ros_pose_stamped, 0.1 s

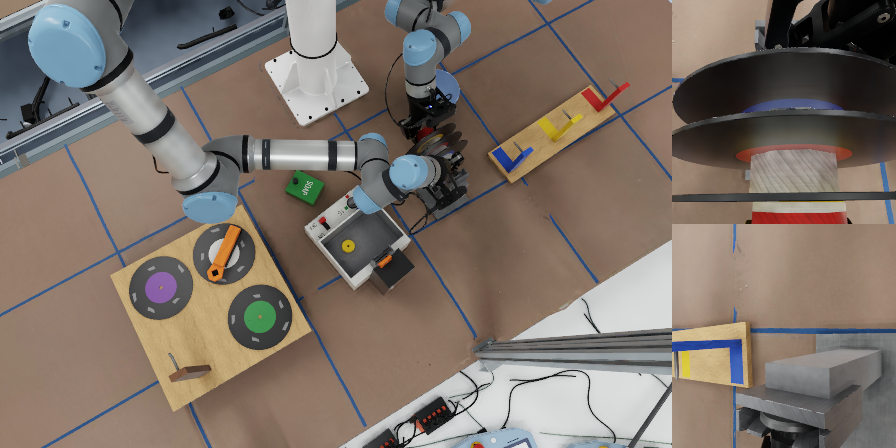R 518 141 159, -3 56 -83, 0 -83 -56, 34. L 395 138 162, 36 1 -93, 1 -100 -1, 61. Camera 787 -377 1445, -22 13 -97, 50 86 0
right_pose: {position: {x: 0.5184, y: 0.1412, z: 0.1595}, orientation: {x: -0.956, y: -0.004, z: 0.016, w: 0.292}}
right_gripper: {position: 0.0342}
left_pose: {position: {x: 0.3954, y: 0.1381, z: 0.1617}, orientation: {x: -0.983, y: -0.007, z: -0.182, w: 0.004}}
left_gripper: {position: 0.0608}

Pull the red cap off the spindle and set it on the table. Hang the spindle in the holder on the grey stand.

right_pose: {position: {x: 0.5177, y: 0.1405, z: 0.1586}, orientation: {x: -0.956, y: 0.000, z: 0.015, w: 0.292}}
right_gripper: {position: 0.0497}
left_pose: {position: {x: 0.3963, y: 0.1378, z: 0.1605}, orientation: {x: -0.983, y: -0.007, z: -0.184, w: 0.004}}
left_gripper: {position: 0.0214}
